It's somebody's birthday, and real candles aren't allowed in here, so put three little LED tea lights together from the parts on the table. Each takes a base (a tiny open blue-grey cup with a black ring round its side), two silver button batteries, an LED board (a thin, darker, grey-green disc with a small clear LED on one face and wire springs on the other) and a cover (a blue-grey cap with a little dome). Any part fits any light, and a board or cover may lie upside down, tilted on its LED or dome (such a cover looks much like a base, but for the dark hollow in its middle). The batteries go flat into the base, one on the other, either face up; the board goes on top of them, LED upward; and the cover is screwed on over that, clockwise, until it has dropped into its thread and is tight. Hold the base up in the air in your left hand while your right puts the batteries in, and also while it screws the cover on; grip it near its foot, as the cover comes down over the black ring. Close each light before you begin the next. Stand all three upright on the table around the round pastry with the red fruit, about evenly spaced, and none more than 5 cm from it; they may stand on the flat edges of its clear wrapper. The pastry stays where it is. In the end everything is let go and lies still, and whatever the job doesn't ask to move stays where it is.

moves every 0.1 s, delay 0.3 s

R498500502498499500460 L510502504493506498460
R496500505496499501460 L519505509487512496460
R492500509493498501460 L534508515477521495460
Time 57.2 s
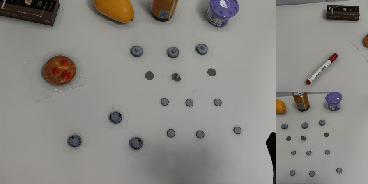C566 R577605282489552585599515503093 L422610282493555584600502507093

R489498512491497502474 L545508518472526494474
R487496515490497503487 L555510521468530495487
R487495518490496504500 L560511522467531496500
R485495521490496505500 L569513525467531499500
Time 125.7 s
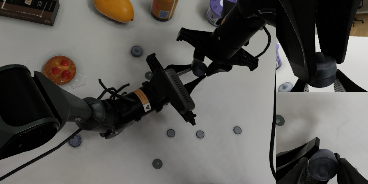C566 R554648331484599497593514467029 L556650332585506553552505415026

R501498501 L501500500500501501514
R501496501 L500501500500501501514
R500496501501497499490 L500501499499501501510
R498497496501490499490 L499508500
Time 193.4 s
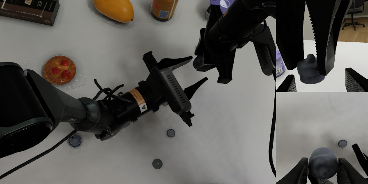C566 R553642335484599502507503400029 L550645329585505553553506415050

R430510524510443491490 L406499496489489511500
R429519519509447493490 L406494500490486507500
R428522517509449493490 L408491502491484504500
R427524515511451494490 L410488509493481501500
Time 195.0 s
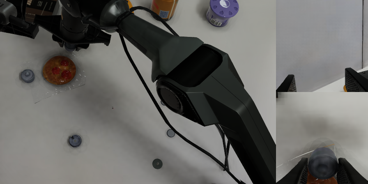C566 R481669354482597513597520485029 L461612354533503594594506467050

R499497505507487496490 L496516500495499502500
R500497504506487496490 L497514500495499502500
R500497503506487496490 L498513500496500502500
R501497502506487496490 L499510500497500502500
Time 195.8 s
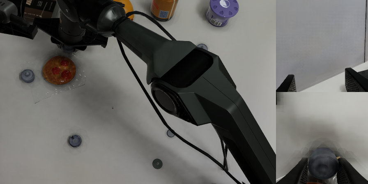C566 R480672355481597515597521487029 L460615354531508595595506468050

R501498498502493497490
R500498498501496499490
R500498499
R500498499
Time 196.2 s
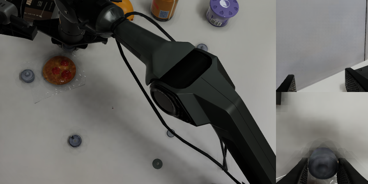C566 R480672356483597517598518496029 L460615354531508595595506468050

R499498500
R499498500
R498498501
R498498501
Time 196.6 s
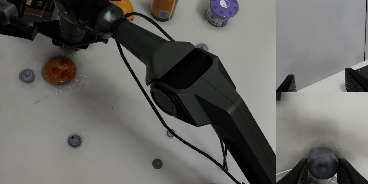C566 R481672355483597517598517498029 L460615354531508595595506468050

R498498501500500501514
R498498501500500501514
R498498501500500501509
R498498501
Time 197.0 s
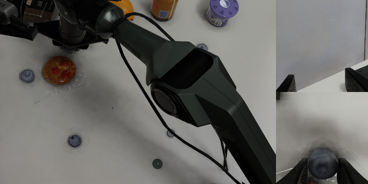C566 R481672355483597517598517498032 L460615354531508595595506468050

R500495500
R501492499
R503482497
R506474495
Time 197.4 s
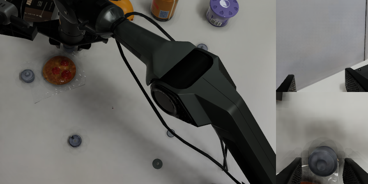C566 R480672355483597517598518498041 L460615354532508595594506468050

R509480483501493498500
R510490471502486496500
R510500448500492498500
R510504430498500500500
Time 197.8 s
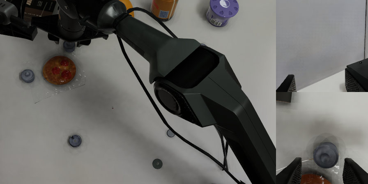C566 R482664353482597517598518501041 L460615354532508595594506468050

R508504417492519499500 L505501506501503499500
R506503412488532497500 L510503512503507499500
R505501411487531493500 L521504522502509491500
R507500410487523490500 L531502528502510484500
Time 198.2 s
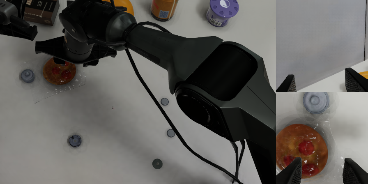C566 R486665333484598513599516501041 L460616354532509594594507467050

R509499426490511490500 L542504528501506486500
R510499440493504491500 L549505525500501492500
R509500466496501494500 L559509521502502502500
R508500484497501496500 L562514519503503510500
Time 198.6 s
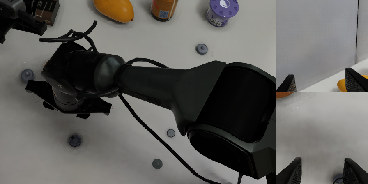C566 R486664303494600504596507472041 L470621363542505591591497458050

R508501494498501497500 L556516515501507510500
R507501496499501497500 L550516511499509506500
R507507497499501497500 L530509507499506502500
R508513498499501497500 L516502503500504500500
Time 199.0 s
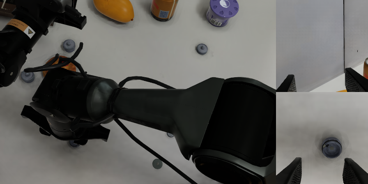C566 R486664297496600502596505472041 L490626369547506588588506453050

R506512498 L508498501
R504510499 L505496501
R504507499 L504496501
R503506500 L504496501
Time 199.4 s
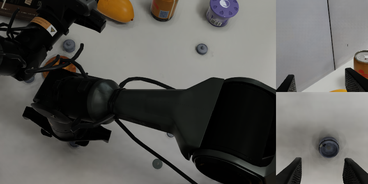C566 R487665296497600501596503472041 L494628370550508586586507450050

R503506500 L503497501
R502505500 L503498500
R502503501 L502500499
hold
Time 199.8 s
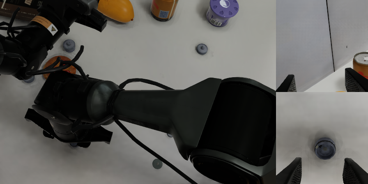C566 R488666296499600501596502472041 L495627371550507586586506449050

hold
hold
hold
R500506500
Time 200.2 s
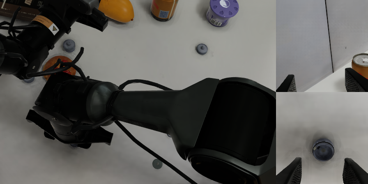C566 R488667296499600501596501472041 L495627370551507586586506449050

R501512499
R501516499
R501517500
R500513500
R499508500
R499504501
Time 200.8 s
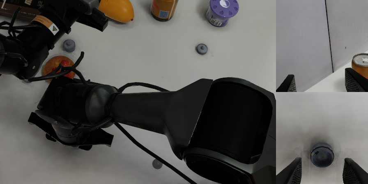C566 R489671296499600501596501472041 L495627370551507586586506449050

hold
hold
hold
hold
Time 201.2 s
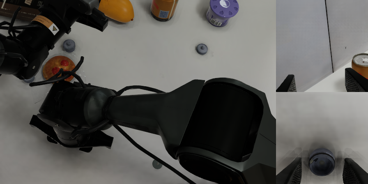C566 R489673296499600501596501472041 L495627370551507586586506449050

R499499500500500500471
R499499500500500501471
R499499500500500501484
R499499500500500500489
R500492500499500500489
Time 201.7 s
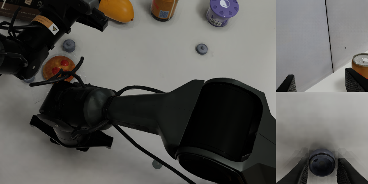C566 R488673296499600501596501472024 L495627370551507586586506449050

R501485500499500500489
R513479504501507495490
R526475508503513490490
R549469516502518485490
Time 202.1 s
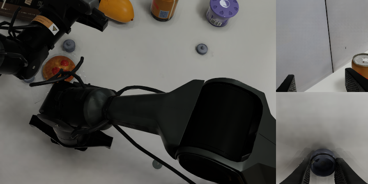C566 R489672296499600501596501472024 L495627370551507586586506449050

R567465522500520481490
R580464525491519487490 L508512499494504505500
R585465525483518494490 L517525497488509509500
R578468524479527508490 L528542493480514510500
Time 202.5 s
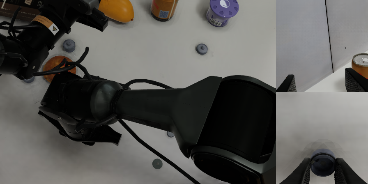C566 R499664300511599502590491457024 L495627370551507586586506449050

R569470521478538517490 L535552490476517510500
R557473521483548521490 L538553487474516498500
R549474522487553520490 L539550484473513488500
R543473525497542516490 L541539480480513480500
